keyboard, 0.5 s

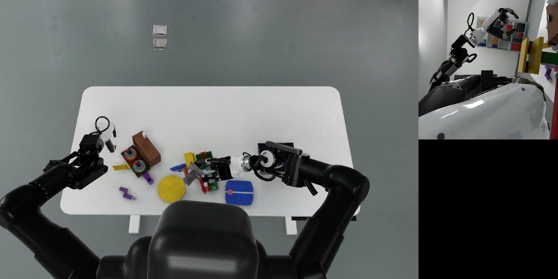R -58 998 340, -98 -10 14, -8 99 12, 15, tips -19 118 200, -20 161 220, -32 110 174, -53 115 167, -72 125 156. L -376 1058 452, 25 97 1, -14 2 99, 34, tips 30 111 190, 33 181 200, 39 126 149, 60 131 142, 82 135 135. Camera 1221, -2 92 40, 100 2 0

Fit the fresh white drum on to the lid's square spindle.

R> x15 L> d12 f18 s11 j1 x3
